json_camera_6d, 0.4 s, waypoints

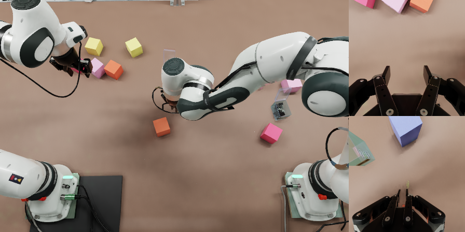R 3 -35 1079, 2 35 94, 81 55 -22, 20. L -366 -161 914, 1 35 94, 99 10 -5, 63. Camera 1036, -1 -35 -94
{"right": {"position": [0.003, -0.035, 1.079], "rotation": [0.589, -0.760, 0.275, 0.808, 0.547, -0.219], "gripper": 0.020}, "left": {"position": [-0.366, -0.161, 0.914], "rotation": [0.111, -0.930, 0.351, 0.994, 0.101, -0.047], "gripper": 0.063}}

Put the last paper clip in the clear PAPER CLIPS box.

{"right": {"position": [0.016, -0.034, 1.074], "rotation": [0.618, -0.740, 0.267, 0.786, 0.574, -0.229], "gripper": 0.020}, "left": {"position": [-0.366, -0.161, 0.914], "rotation": [0.111, -0.930, 0.351, 0.994, 0.101, -0.047], "gripper": 0.062}}
